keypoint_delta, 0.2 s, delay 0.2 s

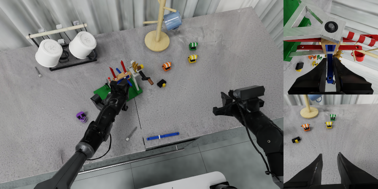R 292 582 250, -17 57 80, 98 0 21, 27. L -68 642 326, 34 20 92, -21 -93 29, 9. Camera 759, -1 92 40, 100 1 0

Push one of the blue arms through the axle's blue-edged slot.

R500500500495499500504500501 L505496500488520500485501504
